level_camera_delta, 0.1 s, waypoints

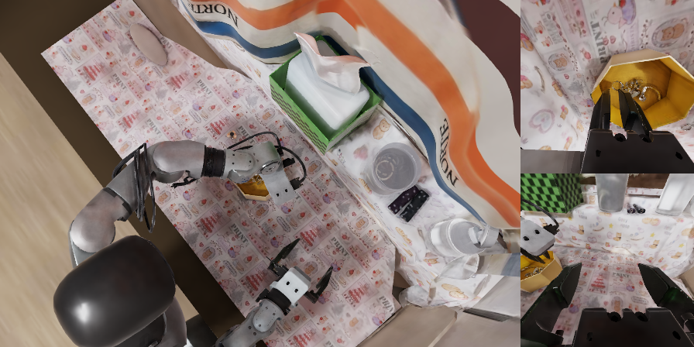R 110 950 3, 63 28 73, 76 0 -65, 82. L 28 1035 203, 11 99 3, -90 11 -43, 12. Camera 1072, 0 98 19, 100 0 0

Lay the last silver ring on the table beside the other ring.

R500500500 L502506502503501499499
